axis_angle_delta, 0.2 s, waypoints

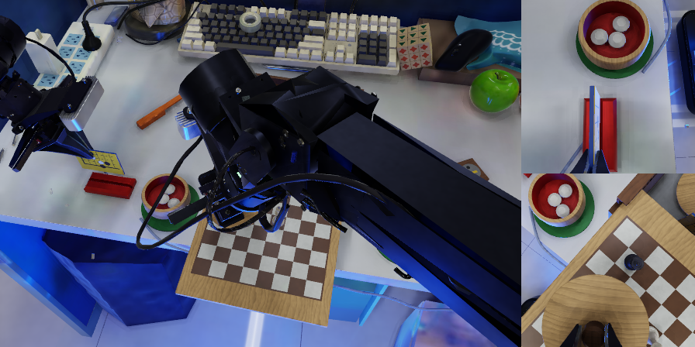R 349 39 161, 34 26 -90, 60 -80 0, 13. L 440 282 93, -3 -57 -82, -100 5 0, 3. Camera 75 -28 605, 57 8 -82, 13 -99 0

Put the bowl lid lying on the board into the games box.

right position: 3.9 -2.2 1.7; rotation: 0.03 0.05 -1.00 6.4; gripper: 0.0
left position: 0.0 0.0 0.0; rotation: 0.05 0.19 0.98 0.6; gripper: 0.0
